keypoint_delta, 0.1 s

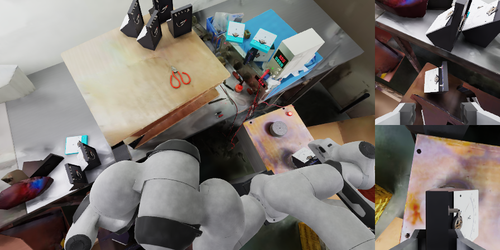R 663 969 148, -1 100 1, -52 -1 86, 15. L -411 888 -77, -34 91 25, 58 0 82, 46. Camera 1014, 0 94 33, 100 0 0

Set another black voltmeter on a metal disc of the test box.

R499499499491500511507501486 L500500500503500504497500497
